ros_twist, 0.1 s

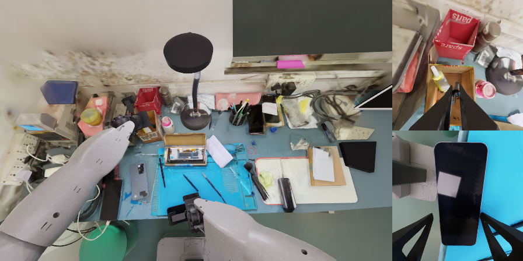R 371 -20 15, -4 15 -99, 98 21 0, 89. L 764 191 147, 60 -2 -80, 21 -96 18, 13. Base. Head 0 63. Camera 415 -54 774, 41 1 -91, -2 -100 -3

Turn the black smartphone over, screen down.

right_twist: {linear: {x: 0.000, y: 0.000, z: 0.000}, angular: {x: 0.00, y: 0.00, z: 0.00}}
right_gripper: {position: 0.090}
left_twist: {linear: {x: -0.001, y: 0.004, z: -0.058}, angular: {x: 0.00, y: 0.00, z: 0.00}}
left_gripper: {position: 0.000}
cmd_vel: {linear: {x: 0.000, y: 0.000}, angular: {z: 0.00}}
head: {pan: 0.00, tilt: 0.00}
